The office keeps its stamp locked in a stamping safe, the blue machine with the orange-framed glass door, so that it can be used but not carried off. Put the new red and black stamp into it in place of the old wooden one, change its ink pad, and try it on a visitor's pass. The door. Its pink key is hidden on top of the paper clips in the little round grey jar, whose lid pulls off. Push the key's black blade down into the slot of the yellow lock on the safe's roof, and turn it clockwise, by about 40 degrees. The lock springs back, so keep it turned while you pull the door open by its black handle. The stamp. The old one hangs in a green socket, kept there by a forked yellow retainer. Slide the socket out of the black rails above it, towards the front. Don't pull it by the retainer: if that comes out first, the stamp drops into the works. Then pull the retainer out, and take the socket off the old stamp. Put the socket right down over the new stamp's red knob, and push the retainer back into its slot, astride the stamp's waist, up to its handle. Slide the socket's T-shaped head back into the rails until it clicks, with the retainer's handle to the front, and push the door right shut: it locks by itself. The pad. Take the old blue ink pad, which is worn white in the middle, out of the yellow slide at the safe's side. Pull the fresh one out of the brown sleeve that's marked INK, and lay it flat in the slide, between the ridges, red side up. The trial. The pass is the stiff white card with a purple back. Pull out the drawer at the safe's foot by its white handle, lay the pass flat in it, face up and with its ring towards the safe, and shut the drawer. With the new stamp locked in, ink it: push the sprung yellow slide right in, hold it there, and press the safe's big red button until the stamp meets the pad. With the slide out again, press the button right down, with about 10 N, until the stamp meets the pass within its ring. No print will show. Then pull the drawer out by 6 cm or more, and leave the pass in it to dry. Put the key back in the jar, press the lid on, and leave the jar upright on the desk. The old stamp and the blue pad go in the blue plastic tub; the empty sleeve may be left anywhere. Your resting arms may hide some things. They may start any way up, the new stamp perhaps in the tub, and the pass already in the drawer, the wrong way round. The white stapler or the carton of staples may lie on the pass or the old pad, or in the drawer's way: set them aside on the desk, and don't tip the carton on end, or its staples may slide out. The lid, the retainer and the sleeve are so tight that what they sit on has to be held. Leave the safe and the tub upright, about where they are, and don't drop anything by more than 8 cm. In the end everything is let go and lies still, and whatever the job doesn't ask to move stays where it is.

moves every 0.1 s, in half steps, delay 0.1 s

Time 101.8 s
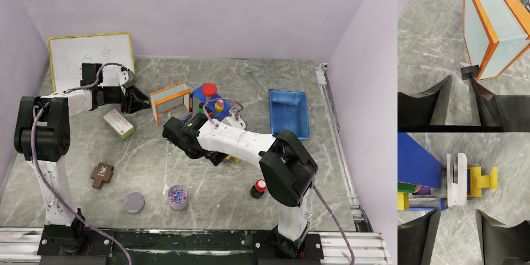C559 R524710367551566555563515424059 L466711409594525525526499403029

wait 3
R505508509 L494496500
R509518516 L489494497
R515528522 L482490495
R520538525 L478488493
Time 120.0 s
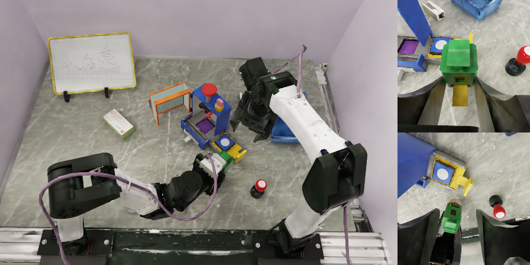C559 R544694369502597525590509457061 L527714349565522573574504433046

R492456450490510507500 L533508500505478485490
R493460457491508505500 L521504508505478485490
R495464464494506505500 L514496509505482485490
R494466473497504506500 L508494506503488486490
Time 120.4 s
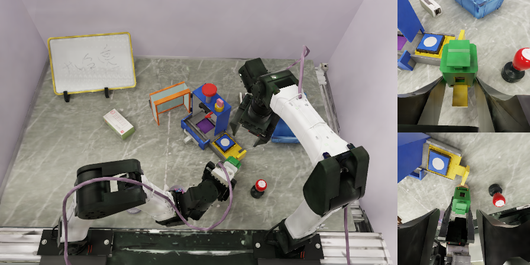C559 R543692364502598519587507452061 L533720348559520578579505439046

R494468478 L504490504503492486490
R494470481 L504492504503492486490
R494470484 L504498504503494486490
R494470484 L503492503502494487490
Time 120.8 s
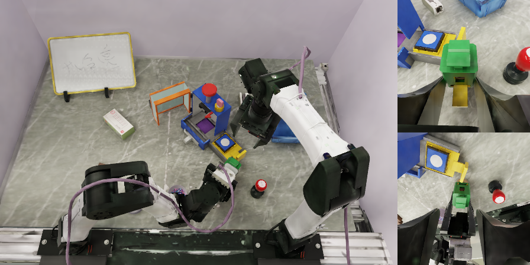C559 R543691363502598517587507450061 L533722348557519580581504441046

R496472487 L504494502502496487490
R499482490 L503496500502496490490
R500496494 L503502500502496490490
R499504499 L503500500502496493490
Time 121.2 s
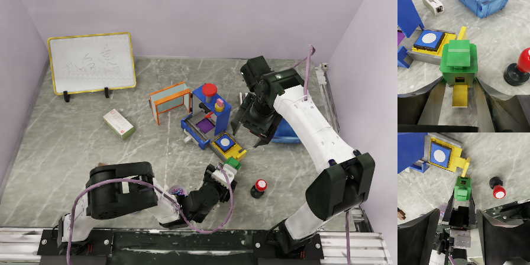C559 R542687361500598519587510451061 L533723349557517580581503442046

R499506501 L501500499500498494490
R500506503
R500506503
R500506503
R500506503
R500506503
R500506503
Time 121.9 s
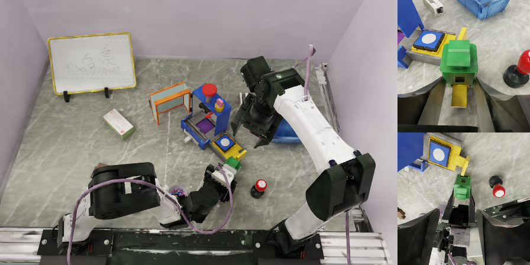C559 R542687360500598519586510451061 L534723349557516581582501442046

R500506503
R500506503
R500504503
hold
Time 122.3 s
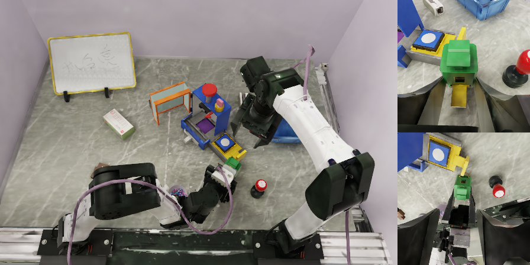C559 R542688360500598518586509451061 L534723349557515581582501442046

hold
hold
R495516494497500500500 L497500500500500500515
R489530485493502498500 L497500500500500500515
R480554472487506498500 L497500500500500500513
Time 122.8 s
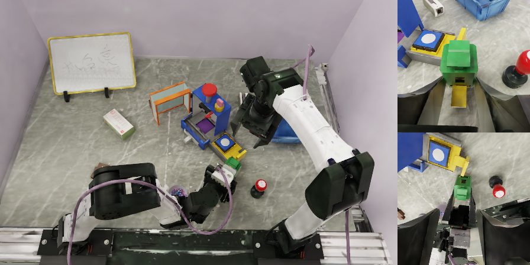C559 R542688360500598518587509451061 L534722349557515581582500442053

R474572459482510498500 L494504500
R480562467485510498500 L494506500
R479558471484512501500 L486504488
R479556474487512501500 L477502475
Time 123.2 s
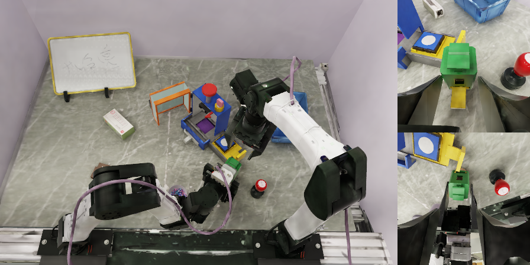C559 R539698355502600510585503448061 L534722349557514581582500442060

R479554471487512501500 L468496459
R481550471486510499500 L467480452
R487532482490508501500 L479464468502498493500
R493518490496506501500 L487452480500496492478
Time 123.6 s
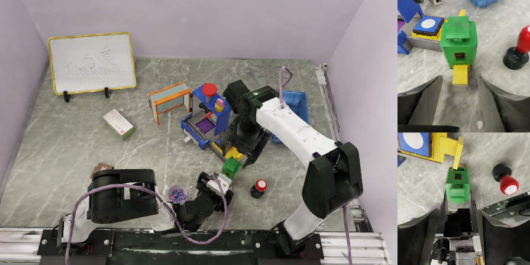C559 R536704352503600504584500445061 L529725341558518580581504441060

R498510491 L489452488497494494478
R502508490 L485460489494494500484
R502506490 L485472489490496507500
R503506489 L482490489488498511500
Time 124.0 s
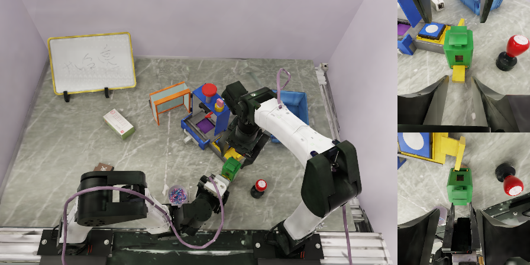C559 R536705352502600504583500444061 L528719339557516581582500442038

R502504490 L478506488487498515500
R502500493 L478512485488500514500
R500498494 L479514484488500514500
R500496497 L479512484490500512500
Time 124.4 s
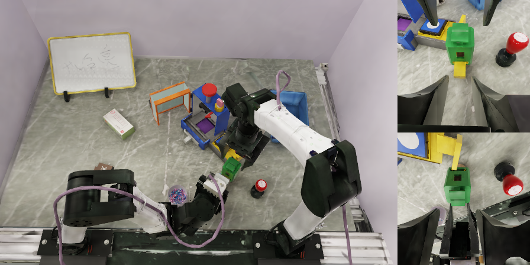C559 R536706351503600503583499444061 L526720337556523580582500443038

R500496497 L481512485491500511500
R500496500 L484512485490500509500
R500496500 L485512487490500509500
R500496500 L486506491493500507500
